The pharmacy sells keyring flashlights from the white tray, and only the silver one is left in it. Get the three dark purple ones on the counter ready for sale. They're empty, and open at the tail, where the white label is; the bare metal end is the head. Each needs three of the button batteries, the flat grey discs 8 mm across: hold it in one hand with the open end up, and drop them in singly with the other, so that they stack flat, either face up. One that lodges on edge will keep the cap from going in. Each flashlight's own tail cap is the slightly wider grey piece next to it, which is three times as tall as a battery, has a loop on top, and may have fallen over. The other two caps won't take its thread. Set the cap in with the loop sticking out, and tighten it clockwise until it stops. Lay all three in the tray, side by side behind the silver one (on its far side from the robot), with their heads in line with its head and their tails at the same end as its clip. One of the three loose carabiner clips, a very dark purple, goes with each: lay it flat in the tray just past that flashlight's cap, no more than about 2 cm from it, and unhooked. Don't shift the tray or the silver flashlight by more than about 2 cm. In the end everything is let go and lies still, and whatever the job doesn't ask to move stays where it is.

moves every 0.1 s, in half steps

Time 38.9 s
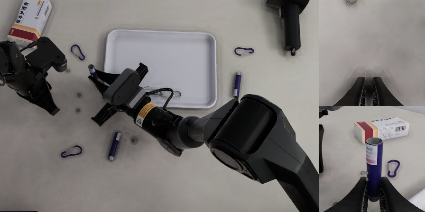C570 R467699338423520561562501578012 L438711331512599509568499426008

L498500501500502500495
L498500501500502500495
L498500501500500500495
L498500501500500500506
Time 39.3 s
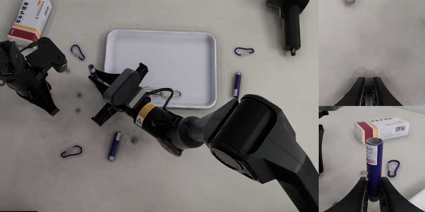C570 R467699338423520561562501578012 L438711331512599509567499426007

hold
hold
L505478503
L511456503
L536422508500492500500
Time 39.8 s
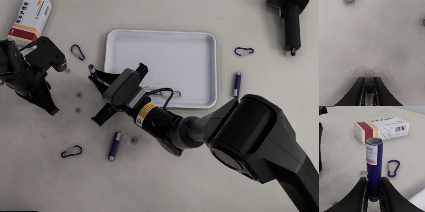C570 R467699338423520561562501578012 L439709330512599508568498426007

L557392516503486501500
L579376519503482501500
L590372518503480501500
L593394517503484501500
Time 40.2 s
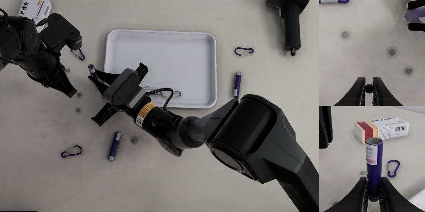C570 R467699338423520561562501578012 L450692333510599509574499433007

L595416514503486501500
L586448513503492501500
L578470513
L549486510
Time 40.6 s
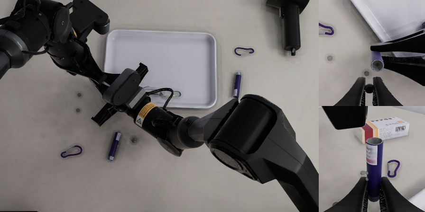C570 R467699338423520561562501578012 L463685336510599511577499436007

L526492504
L509492503
L505490503
L505490503
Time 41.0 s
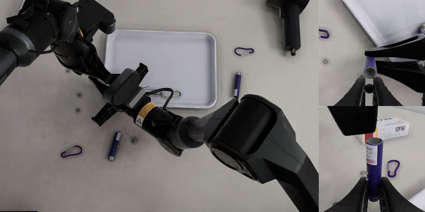C570 R467699338423520561562501578012 L465685336509599510577499437007

L505490503
L505492503
L505494503
L503496501
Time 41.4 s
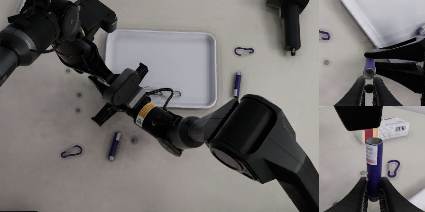C570 R467699338423520561562501578012 L466684336509599511577500436007

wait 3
L506506506
L511514513
L510518512
L507518508
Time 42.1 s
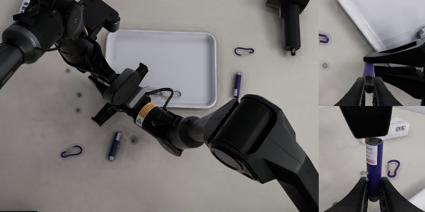C570 R467699338423520561562501578012 L467686337509599510577500436007

L504512505
L502506506
L502504508
L502504508
L502504508
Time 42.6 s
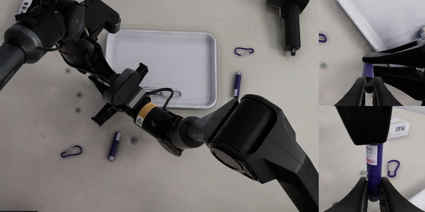C570 R467699338423520561562501578012 L467686337508599509577499436007

L502502508
L502502506
hold
hold
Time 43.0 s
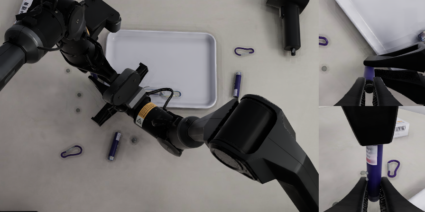C570 R467699338423520561562501578012 L467687338509599510577500436007

hold
hold
hold
L499500498500500500514
L499500498500500500508
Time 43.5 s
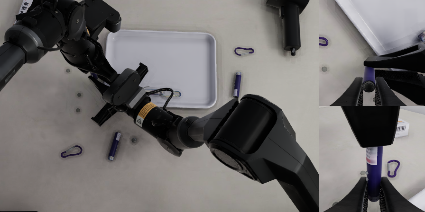C570 R467699338423520561562501578012 L467687338509599510577500436014

hold
hold
hold
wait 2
L494488489
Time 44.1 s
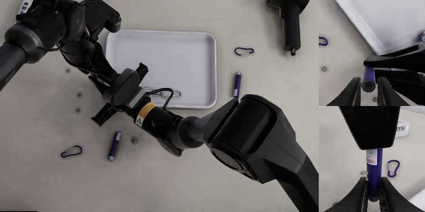C570 R467699338423520561562501578012 L467687337509599510577500436015

L489474478
R514494523500506500500 L470474438
R529490545500512500500 L455480403
R556484579500520500500 L463490422
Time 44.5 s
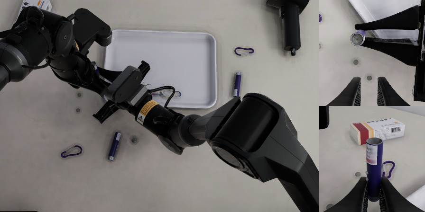C570 R469698341425519563564501577012 L463684327508599509577499436015

R577478606500526500500 L482492464
R594474619500530500500 L496492495
R599472622500530500500 L499492503
R603472614499530498500 L523506468
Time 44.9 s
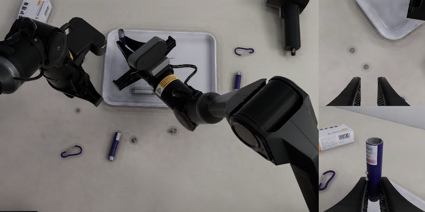C570 R482695357435519573575501566012 L461684324508599509577500436015

R606472609499530498500 L547518431
R612472603499530498500 L594532431
R617472599500530500500 L623540451
R622472594500530500500 L642544472
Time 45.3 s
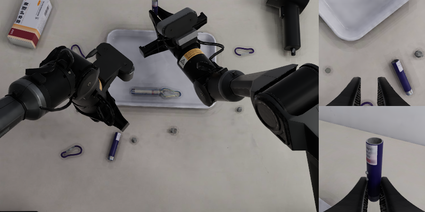C570 R503691376450520584586501551012 L476689314508599510576500435015

R624472589500530500500 L648550479
R606476571499524498500 L627546485504524511500
R588480558499520498500 L605542488507552523500
R551486534500512500500 L579538492505584536500
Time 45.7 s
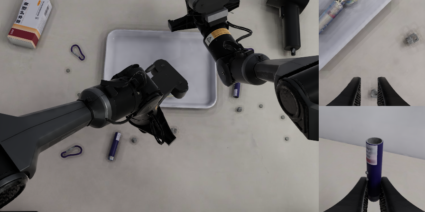C570 R521688388463520591593501538012 L497697311505599512564506424015

R520492517 L562538491502600547500
R502494508 L551538488496608554505
R499494504 L546536488493610557505
R499494504 L537530491490596549505
